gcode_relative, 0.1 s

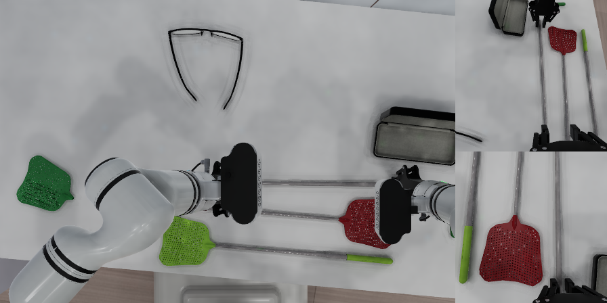R 345 -323 21, -1 0 -100, 100 0 -1, 17. L 352 1 130, -11 -34 -93, -99 1 11, 39. Camera 454 -5 860, -5 2 -100, 1 -100 -2

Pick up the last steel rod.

T1 G91 G1 X-0.3 Y0.1 Z-3.1 A0.0 B0.0 C0.0 S17.3
T2 G91 G1 X0.0 Y0.0 Z0.0 A0.0 B0.0 C0.0 S39.6
